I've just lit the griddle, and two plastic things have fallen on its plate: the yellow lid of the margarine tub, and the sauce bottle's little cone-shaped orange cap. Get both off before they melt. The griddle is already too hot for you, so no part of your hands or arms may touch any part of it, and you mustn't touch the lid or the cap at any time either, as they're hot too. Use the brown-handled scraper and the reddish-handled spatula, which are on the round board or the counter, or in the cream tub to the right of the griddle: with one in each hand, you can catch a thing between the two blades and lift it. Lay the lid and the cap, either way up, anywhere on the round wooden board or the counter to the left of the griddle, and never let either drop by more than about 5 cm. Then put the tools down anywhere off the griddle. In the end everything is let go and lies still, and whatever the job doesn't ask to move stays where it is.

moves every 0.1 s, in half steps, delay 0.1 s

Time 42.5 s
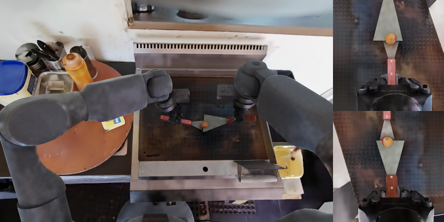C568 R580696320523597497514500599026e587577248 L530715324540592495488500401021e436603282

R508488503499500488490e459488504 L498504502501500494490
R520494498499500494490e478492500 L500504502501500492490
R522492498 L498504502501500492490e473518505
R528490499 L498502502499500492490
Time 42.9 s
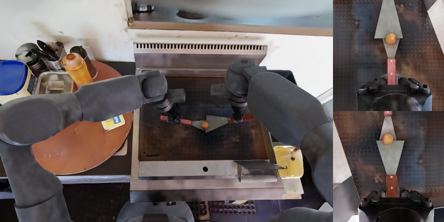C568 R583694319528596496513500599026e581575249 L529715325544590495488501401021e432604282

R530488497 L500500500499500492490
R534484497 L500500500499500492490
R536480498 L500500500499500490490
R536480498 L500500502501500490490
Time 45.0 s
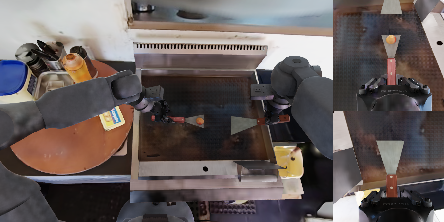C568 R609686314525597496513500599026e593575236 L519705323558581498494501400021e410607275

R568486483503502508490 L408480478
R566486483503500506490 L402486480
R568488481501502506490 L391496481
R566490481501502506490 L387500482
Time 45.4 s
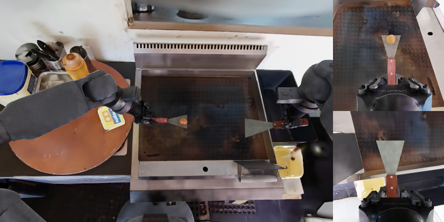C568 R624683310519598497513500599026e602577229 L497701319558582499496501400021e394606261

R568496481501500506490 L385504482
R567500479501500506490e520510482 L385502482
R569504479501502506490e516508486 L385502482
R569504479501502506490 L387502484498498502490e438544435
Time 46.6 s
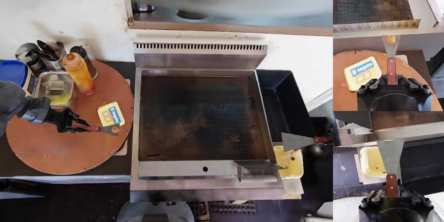C568 R663689295511599499511500599026e616586220 L429709311557582499497501400021e366628227

R518556466500496498490 L413560485498496502490
R516560463 L417566485498496504490
R510560465498496498490 L435568485497498508490
R509560469 L447568487497498512490
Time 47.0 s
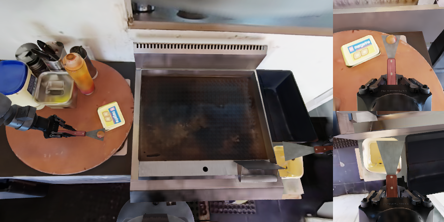C568 R667699289513599499508500600026e619588218 L415720309555584500498501400021e363634224

R504556476500498498490 L471552493500498518490
R502554480500498498490 L486538497499498526490
R495550485498498498490 L504510496501502532490e513454515
R491548491498500496490 L506490497500502536490e518438520
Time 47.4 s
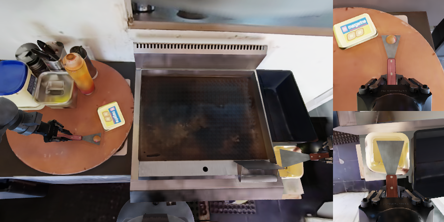C568 R668711285516599499506500600026e621591217 L409730309538593500500501400021e364632225

R489548493 L506478497501502534490
R487548493498500498490 L505476494501502532490
R491546493 L496480496500502524490
R489546493498500496490 L488484497500502518490
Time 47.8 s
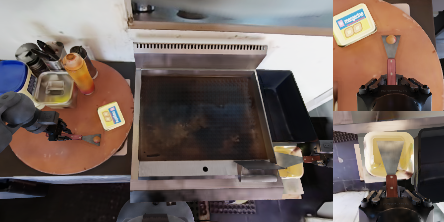C568 R667720284518598499506500600026e623593219 L409726308517599501499501400021e367622228

R488542495 L472490499501500510490
R484540494 L468494497
R488532497500500498490 L460508496497500494490e495502487
R490526499 L458514498497498488490e493510487
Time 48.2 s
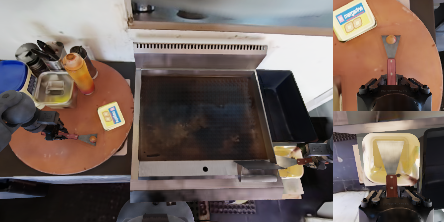C568 R665727283520598499507500600026e624595221 L404725308515599501497502400021e367622227

R488520499 L452524499498496480490
R490516499 L458530500499498470490
R490514501 L460538496495496467490
R492514501 L464538496495496469490
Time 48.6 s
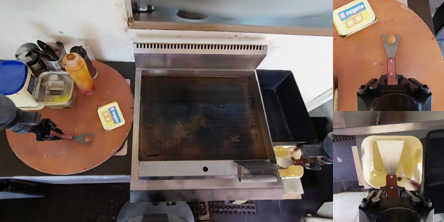C568 R663730283521598499507500600026e625596222 L398731309535594501498502400021e365628225

R492512501 L470528499498498480490
R492512501 L476522500497498486490
R494508501 L490512497497500492490e506490517
R496506500 L488510495498500498490e507484513
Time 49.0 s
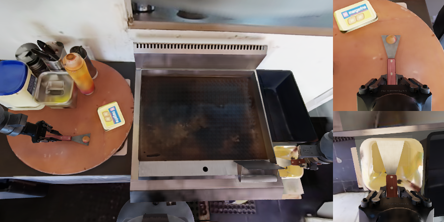C568 R662732283520598499507500600026e626597222 L394736308547588500499500400021e364632226

L494502499
L494502499
L494500501
L494500501
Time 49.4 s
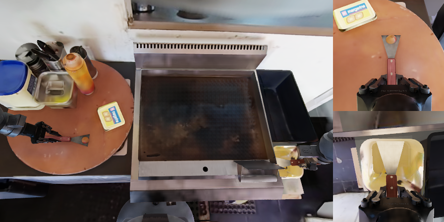C568 R662732283521598499507500600026e626597223 L394736309548588500498501400021e365630227

L496500500
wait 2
L500494500499500508490
L502486500499500514490
L512472501502502524490
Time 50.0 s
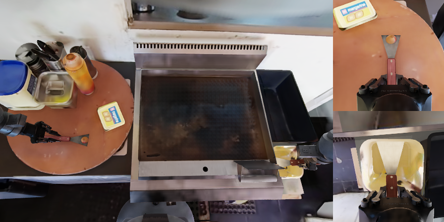C568 R662733283521598499507500600026e626597223 L394735309543590500499500400022e366627227

L520462498503502534490
L532452497502504542490e529420507
L539450496501506546490e544404525
L541452494501506548490
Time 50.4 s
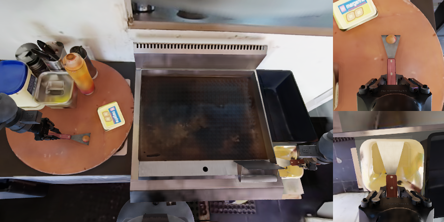C568 R662733283521598499507500600026e626597223 L398725310514599501498502400022e371615229

L545456493501504546490
L543462494500506542490
L541470494500506538490
L524480496501504528490
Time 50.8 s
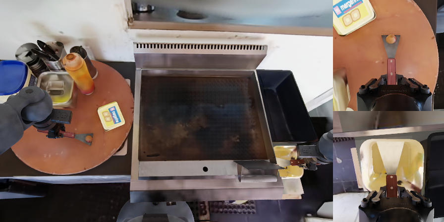C568 R662733283521598499507500600026e626597223 L405717309483598502496502400022e383599236

L512488497500504516490
L490496499499500508490e529474509
L480498502e522478500
L468498503
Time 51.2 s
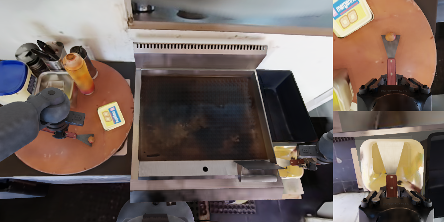C568 R662733283521598499507500600026e626597223 L406716309476597502494501400022e389594240

L465498504
L468498503
L468500501e505490490
L476500500e511488495
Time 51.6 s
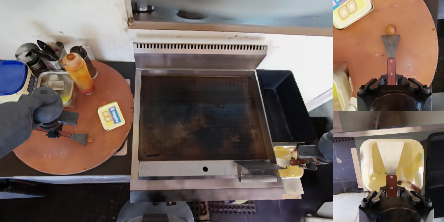C568 R662733283521598499507500600026e626597223 L400716309476597503494501400022e389593239

L481496504
L492496503
L494498503
L496498502
